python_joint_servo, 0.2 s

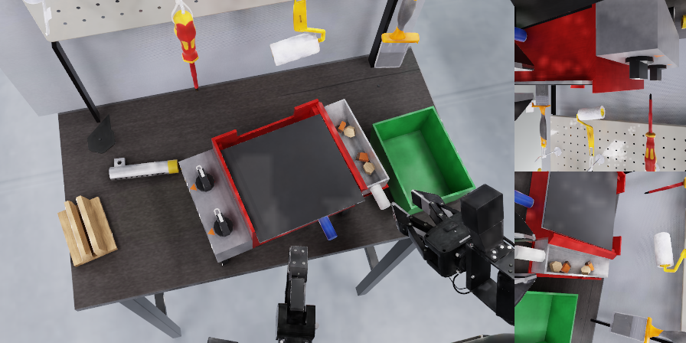R joints 33 -62 20 -122 -47 1 -23, 345 -253 171, 82 25 -51, 29 -96 0, 35. L joints 6 9 -70 -81 110 -49 -30, 316 -66 137, 95 -32 0, 0 0 100, 22. Camera 142 44 953, 38 -10 -92, -25 -97 0
right.servo_j([0.572, -1.089, 0.356, -2.134, -0.827, 0.024, -0.402])
right.gripper.move(0.035)
left.servo_j([0.111, 0.152, -1.218, -1.415, 1.912, -0.860, -0.519])
left.gripper.move(0.022)

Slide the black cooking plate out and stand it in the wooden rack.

right.gripper.move(0.036)
left.servo_j([0.051, 0.119, -1.199, -1.362, 1.933, -0.829, -0.508])
left.gripper.move(0.021)
